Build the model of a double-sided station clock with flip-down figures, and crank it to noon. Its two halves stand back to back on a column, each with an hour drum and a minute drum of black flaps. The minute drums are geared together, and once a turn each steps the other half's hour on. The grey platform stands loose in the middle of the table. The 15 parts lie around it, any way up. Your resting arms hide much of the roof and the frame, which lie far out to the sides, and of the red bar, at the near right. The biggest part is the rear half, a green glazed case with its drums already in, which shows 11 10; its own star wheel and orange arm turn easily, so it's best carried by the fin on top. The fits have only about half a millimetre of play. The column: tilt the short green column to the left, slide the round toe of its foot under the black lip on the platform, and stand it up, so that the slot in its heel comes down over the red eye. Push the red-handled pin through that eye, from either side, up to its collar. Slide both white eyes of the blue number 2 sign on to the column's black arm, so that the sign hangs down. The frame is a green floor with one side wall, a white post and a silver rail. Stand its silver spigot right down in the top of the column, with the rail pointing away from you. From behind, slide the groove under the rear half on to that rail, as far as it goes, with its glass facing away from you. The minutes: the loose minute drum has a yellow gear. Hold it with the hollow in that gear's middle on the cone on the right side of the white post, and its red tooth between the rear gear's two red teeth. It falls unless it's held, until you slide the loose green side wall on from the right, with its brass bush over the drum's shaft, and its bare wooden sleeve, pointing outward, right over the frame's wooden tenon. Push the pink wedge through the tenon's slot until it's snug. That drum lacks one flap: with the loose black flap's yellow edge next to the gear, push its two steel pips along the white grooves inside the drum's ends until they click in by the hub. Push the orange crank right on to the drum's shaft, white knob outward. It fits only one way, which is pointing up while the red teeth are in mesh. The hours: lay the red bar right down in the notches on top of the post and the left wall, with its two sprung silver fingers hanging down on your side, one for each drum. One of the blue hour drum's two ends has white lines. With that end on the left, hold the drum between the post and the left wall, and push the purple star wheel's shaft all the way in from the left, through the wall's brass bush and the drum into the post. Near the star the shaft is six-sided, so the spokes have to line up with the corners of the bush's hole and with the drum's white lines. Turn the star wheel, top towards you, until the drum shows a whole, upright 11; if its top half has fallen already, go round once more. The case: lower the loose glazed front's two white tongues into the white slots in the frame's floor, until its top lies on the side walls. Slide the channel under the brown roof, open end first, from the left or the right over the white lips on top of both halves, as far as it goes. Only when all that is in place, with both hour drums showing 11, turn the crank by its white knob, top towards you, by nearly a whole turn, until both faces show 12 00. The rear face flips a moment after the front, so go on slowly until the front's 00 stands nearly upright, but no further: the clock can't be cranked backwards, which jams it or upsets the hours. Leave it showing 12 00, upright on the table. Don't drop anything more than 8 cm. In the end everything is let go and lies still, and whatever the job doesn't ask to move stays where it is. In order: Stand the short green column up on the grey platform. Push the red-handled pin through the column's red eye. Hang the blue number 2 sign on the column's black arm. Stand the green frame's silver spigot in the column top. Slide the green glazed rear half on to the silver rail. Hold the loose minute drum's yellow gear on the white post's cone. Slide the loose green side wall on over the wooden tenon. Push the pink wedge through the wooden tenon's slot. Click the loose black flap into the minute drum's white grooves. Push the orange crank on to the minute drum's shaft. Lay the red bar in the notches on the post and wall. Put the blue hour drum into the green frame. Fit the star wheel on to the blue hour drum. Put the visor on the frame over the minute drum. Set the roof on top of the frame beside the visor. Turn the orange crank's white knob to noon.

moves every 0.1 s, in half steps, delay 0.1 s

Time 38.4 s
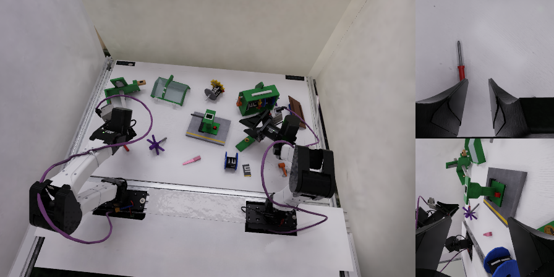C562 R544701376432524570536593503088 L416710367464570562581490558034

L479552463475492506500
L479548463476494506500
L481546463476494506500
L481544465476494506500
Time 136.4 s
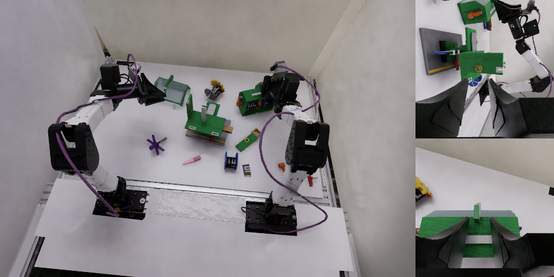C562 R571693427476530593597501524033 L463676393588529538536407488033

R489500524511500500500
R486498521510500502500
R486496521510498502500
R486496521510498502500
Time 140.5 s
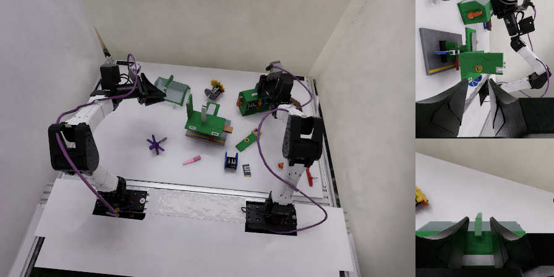C562 R568697432476526594597500525033 L463676393588529538536407488033

hold
hold
R502498501500500500466
R500498500500500500466
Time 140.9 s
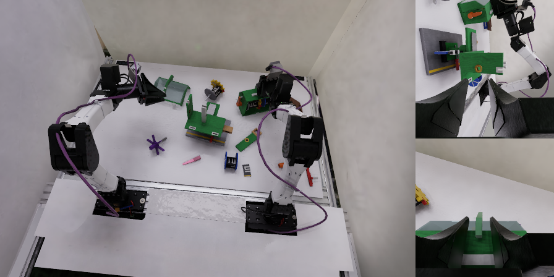C562 R568697432476526594597500525027 L463676393588529538536407488033

R500498500500500500480
R500498500500500500493
R500498500500500500493
R500498500500500500493
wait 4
R499456502504500499493
R499414504509500499493
R494366511510508502493
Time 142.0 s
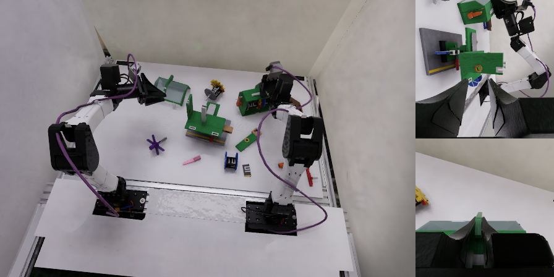C562 R568697432477526594597500524008 L463676393588529538536407488033

R489318519512516502493
R489322517516514502493
R494326517527510501493
R502338513535506502493
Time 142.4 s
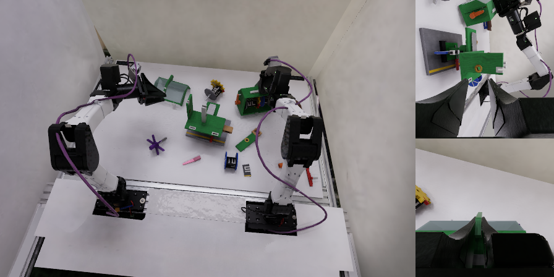C562 R566695433481536591598502520008 L463676393588529538536407488033

R507348515538504501493
R510348520540504502493
R507344522542502500493
R505346521542502500493
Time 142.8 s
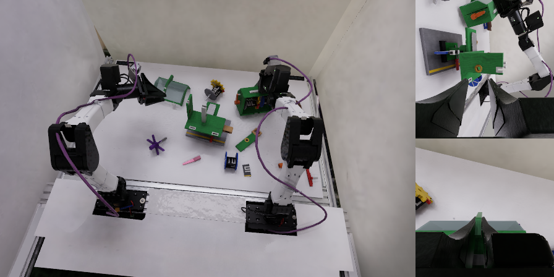C562 R566693432482538591598503518008 L463676393588529538536407488033

R487314525540512502493
R486348521532510501493
R474354520522520504493
R440392508508528507493
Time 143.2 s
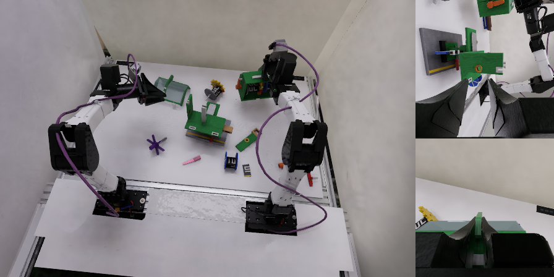C562 R566669435486521597599500514008 L463676393588529538536407488033

R413420500494540511493
R403456491490540511493
R410486485488540510493
R433520486485542507493
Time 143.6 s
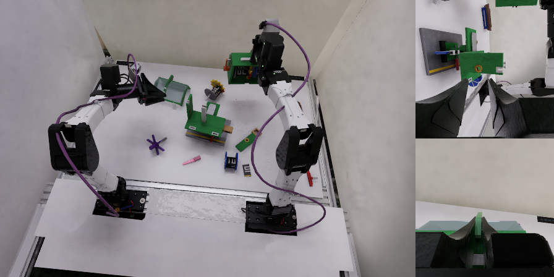C562 R549647435496514599600504503008 L463676393588529538536407488033

R474548495482538502493
R481562500484538498493
R471576504484536496493
R453584502482534496493
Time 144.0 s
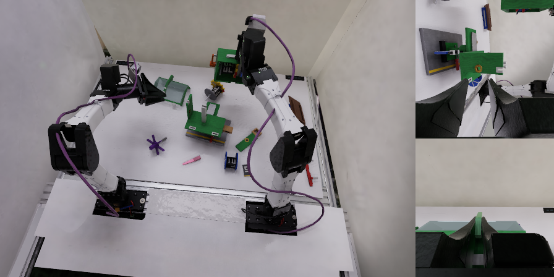C562 R540643430508516598599508491008 L463676393588529538536407488033

R449580507484524496493
R446580508486518497493
R463578508487520495493
R475574510489522494493
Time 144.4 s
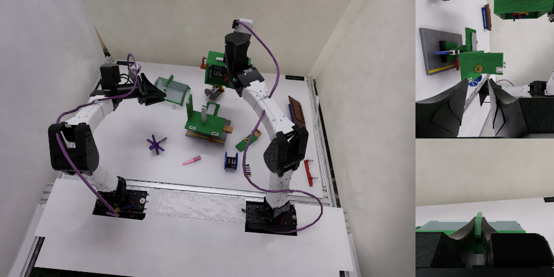C562 R530645427515519597598508484008 L463676393588529538536407488033

R481574512489522494493
R481572512490518492493
R478572513488514491493
R477572515488512491493
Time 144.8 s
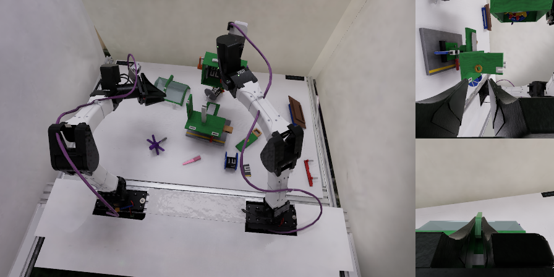C562 R527646425521519596597507477008 L463676393588529538536407488033

R479570516488512493493
R482572515488512493493
R480574514488512491493
R486576514488512491493
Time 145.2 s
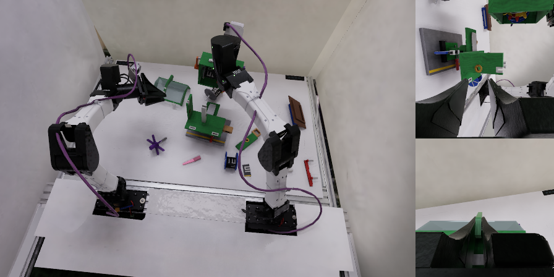C562 R524646425523519596597508475008 L463676393588529538536407488033

R489574517488510491493
R493572519488508491493
R497570520488508491493
R497570520488508491493
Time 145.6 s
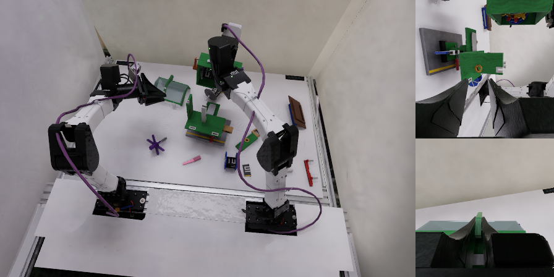C562 R523647424524519595596508475008 L463676393588529538536407488033

R497570520488508491493
R496566518488508491493
R496552511490504492493
R499526504495502496493
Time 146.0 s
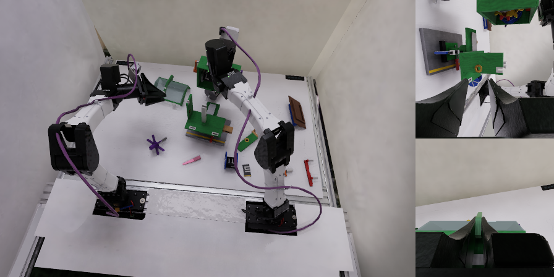C562 R523654427527522594596504471008 L463676393588529538536407488033

hold
R502488494
R502488494
R501488496
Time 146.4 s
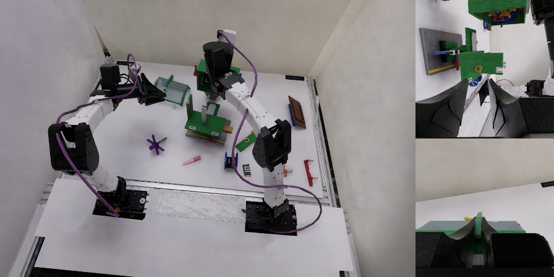C562 R523657427528523593596502471008 L463676393588529538536407488033

R502494494
R501500492
R502502490500500500493
R500506487
R501506485
R501504485
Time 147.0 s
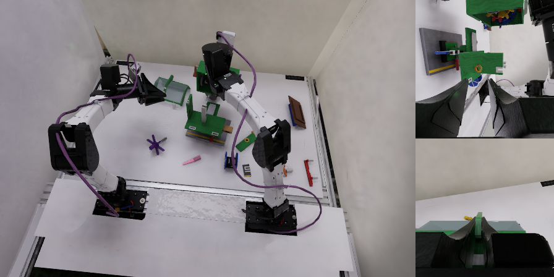C562 R522659427528524593596501471008 L463676393588529538536407488033

R504504484
R504494484503500503493
R505488485
R505486485505502504493
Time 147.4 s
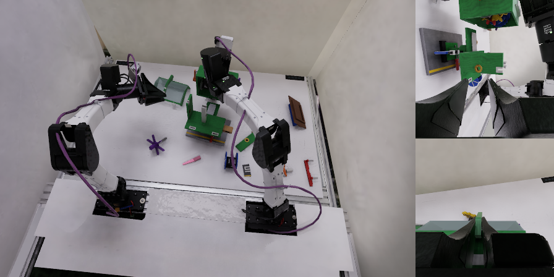C562 R522664426528526592596499471008 L463676393588529538536407488033

R504488482
R504486482
R504490482504502501493
R506492483
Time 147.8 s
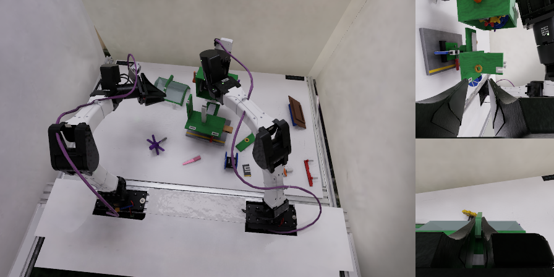C562 R521665425528526592596500471008 L463676393588529538536407488033

R507490486
R508494484
R506494483501502503493
R506492483
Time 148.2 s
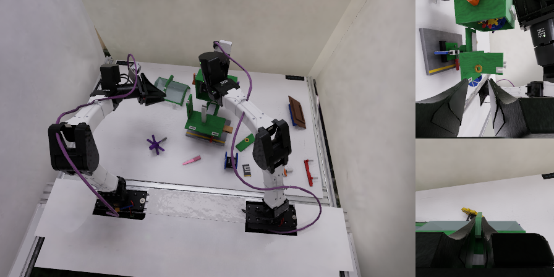C562 R521667424529527592595499470008 L463676393588529538536407488033

R505488485
R507488486
R509488486
R511488487
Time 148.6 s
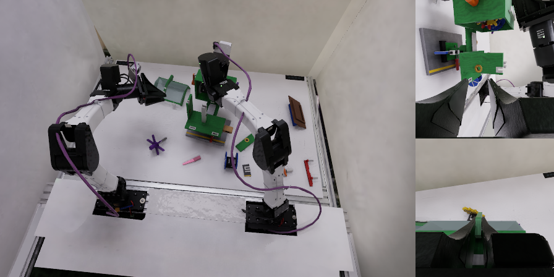C562 R520667423529527592595500470008 L463676393588529538536407488033

R510488489
R506490494
R503496497
R502506501
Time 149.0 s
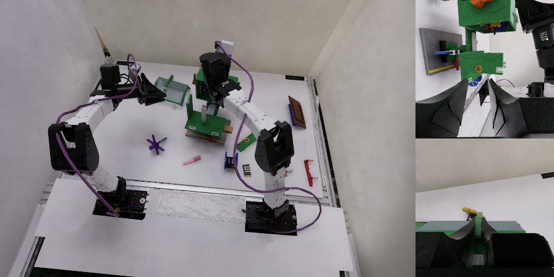C562 R521664422529526592595501470008 L463676393588529538536407488033

R499510502
R499510502
R499508502
R499508502
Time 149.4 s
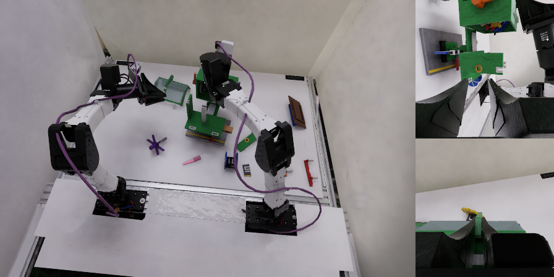C562 R522664422529526592595501470008 L463676393588529538536407488033

R501514504499498497493
R502520507
R502518507
R500506506
R497496508
R495498507
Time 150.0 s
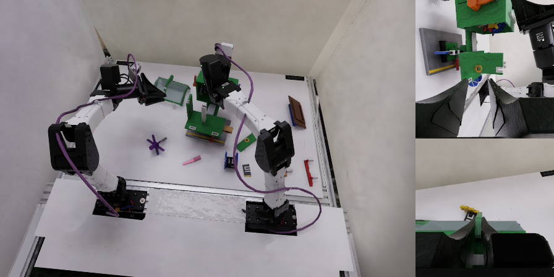C562 R522667421529527592595500470008 L463676393588529538536407488033

R497498508
R497498508
R497498508
R496500505
R497502503
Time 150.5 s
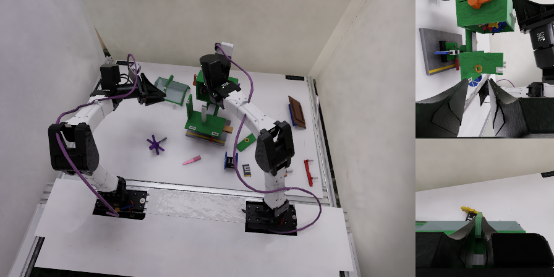C562 R522666422529526592595501470008 L463676393588529538536407488033

R497504503
R497504503
R497506501
R497506501
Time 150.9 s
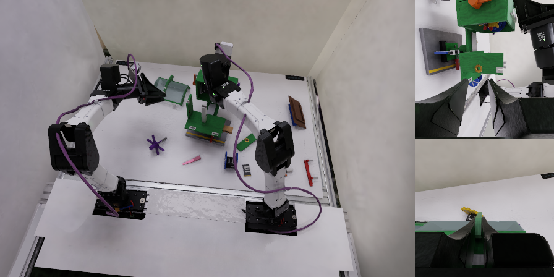C562 R521666422529525592596500470008 L463676393588529538536407488033

R497506501
R499506502
R500506500496500499493
R501510498
R499510496
R498510495
R496510492
R497510490
R498510489
R500512487
R498508487
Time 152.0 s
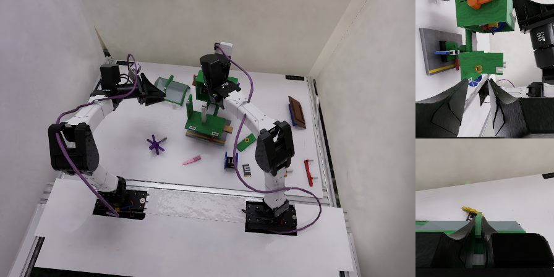C562 R521667422528526593596500471008 L463676393588529538536407488033

R497506484
R496504482
R497504480
R495502477
R496504475
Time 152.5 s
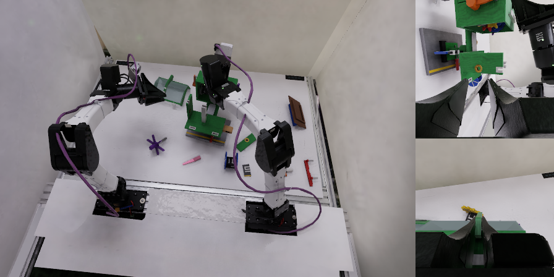C562 R521667422528526592596500471008 L463676393588529538536407488033

R494504475
R493504472
R493504472
R492504469
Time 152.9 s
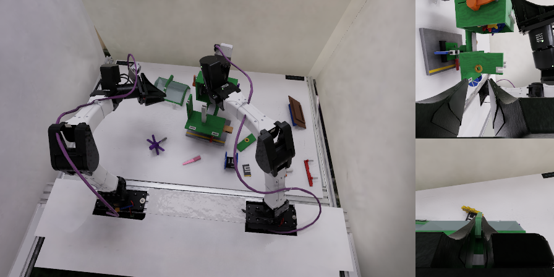C562 R521667421528525593596500471008 L463676393588529538536407488033

R495504473
R496504475
R497504478
R499504478
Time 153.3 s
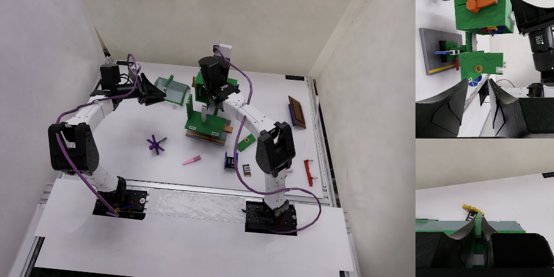C562 R520667420528525593596500471008 L463676393588529538536407488033

R499504478
R499504478
R499504480
R502504484
R500504487
R501502492
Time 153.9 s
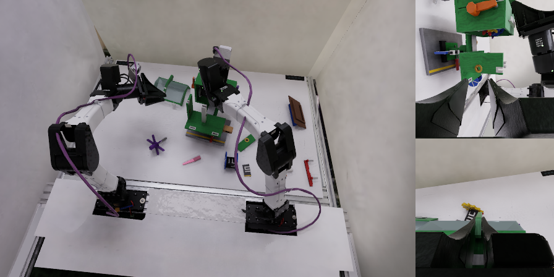C562 R520667418529526592596500470008 L463676393588529538536407488033

R504502499
R506502502
R505502504
R505502504
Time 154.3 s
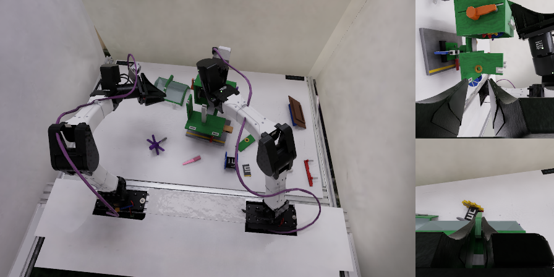C562 R519667417528527592596500471008 L463676393588529538536407488033

R505502504
R502502501498498499493
R496502499498496499493
R491502495
R490502492
R490502488
R489504483
R488502481
R488504479
R486502480
R487504478
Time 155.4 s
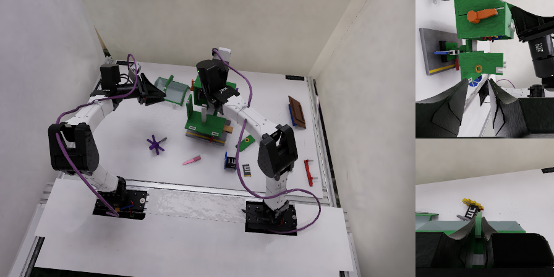C562 R519667415528527592596500471008 L463676393588529538536407488033

R486504480
R487504478500496500493
R486504480
R486504480
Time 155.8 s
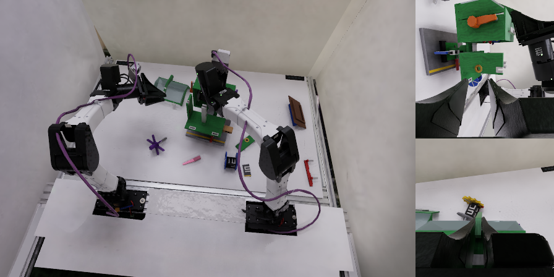C562 R518667412527527592596500472008 L463676393588529538536407488033

R487504483
R489504483
R489504483
R487504483
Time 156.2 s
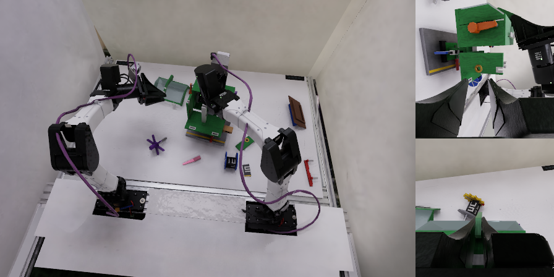C562 R518667410526527593596500472008 L463676393588529538536407488033

R488504481
R488504481
R488506481
R488506481
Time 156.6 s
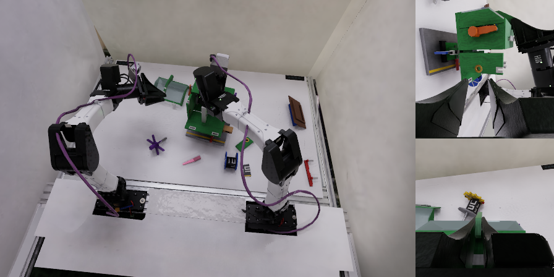C562 R517667408527527593596500472008 L463676393588529538536407488033

R488506485
R489506490
R492504493
R493504495
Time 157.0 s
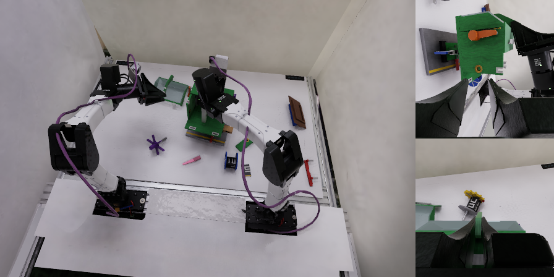C562 R516667406526526593596500473008 L463676393588529538536407488033

R493504495
R493504495
R493504495
R494506498
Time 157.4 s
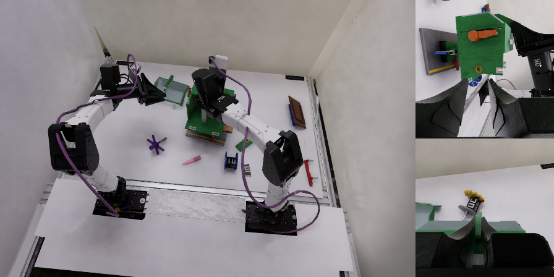C562 R516667406527526593596500472008 L463676393588529538536407488033

R494506498
R494506498
R494506498
R494506500
R496506501
R496506501
R494504500
R496506501
R496504501
R496506501
R496504501
R496504501
R496504501
R496504501
R496504501
R496504501
R496504501
R500500500
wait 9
R500500500500500500517
R500500500500500500517
R500500500500500500515
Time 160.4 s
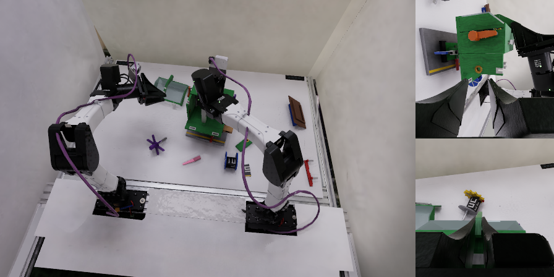C562 R515667406526526593596501473015 L463676393588529538536407488033

R511502504
R517504506501506498500
R517504506501506498500
R515504505501506498500
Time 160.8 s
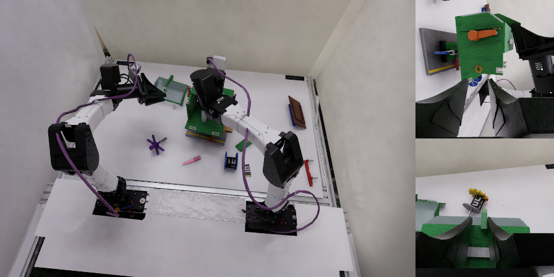C562 R514666405524526594597501475024 L463676393588529538536407488033

R511504504
R511504504
R505500487
R500496470
R493492455
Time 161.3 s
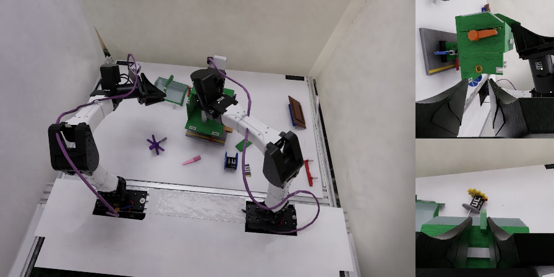C562 R514666405524526593597501474024 L463676393588529538536407488033

R491490442
R492498450
R501510468494504494500
R524508504493490495500
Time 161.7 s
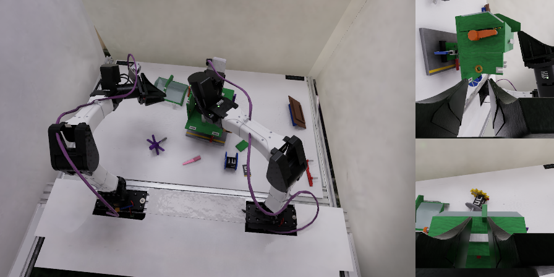C562 R512661399524524594597504474024 L463676393588529538536407488033

R540502529491478497500
R540494536492470499500
R542478549495462502500
R530472551497454503500
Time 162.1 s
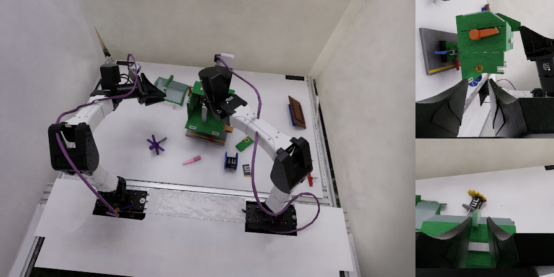C562 R519661403519527595598505479024 L463676393588529538536407488033

R525478547497456501500
R524484551500450500540
R515484552502444501540
R507480545504448499540
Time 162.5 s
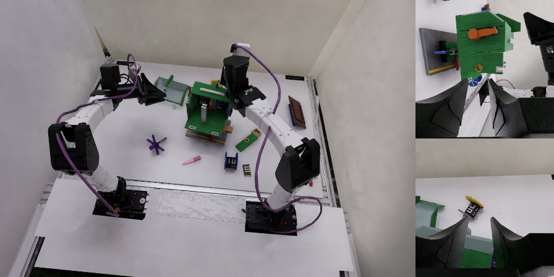C562 R529659411505530595599508493048 L463676393588529538536407488033

R515492548506448496519
R516502550509446493514
R511512551510448491500
R516534555509448486500
